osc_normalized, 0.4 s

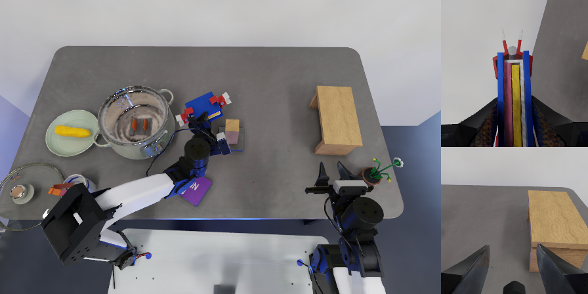R 249 -288 200, 96 3 -26, 4 -100 1, 44. L 391 65 199, 98 -12 -18, -21 -28 -94, 28. Camera -2 10 855, 41 1 -91, 4 -100 0

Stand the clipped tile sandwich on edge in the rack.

[0.000, 0.000, 0.000, 0.000, 0.000, 0.000, 0.00, 0.091, 0.573, 0.199, -0.474, 0.349, 0.356, 1.00]
